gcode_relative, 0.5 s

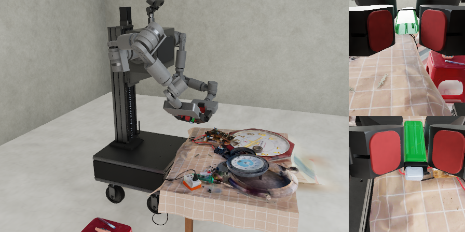R 386 -108 182, 0 82 -57, 100 0 1, 2. L 392 -95 174, 3 -100 -8, -100 -2 -4, 5. Base. Camera 950 -1815 861, -35 87 -34, 93 37 0

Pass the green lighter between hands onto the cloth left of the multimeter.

T1 G91 G1 X1.0 Y-2.8 Z0.6 A-0.1 B0.2 C-0.1 S42.0
T2 G91 G1 X-0.7 Y-2.1 Z-1.7 A0.2 B-0.6 C0.0 S0.0
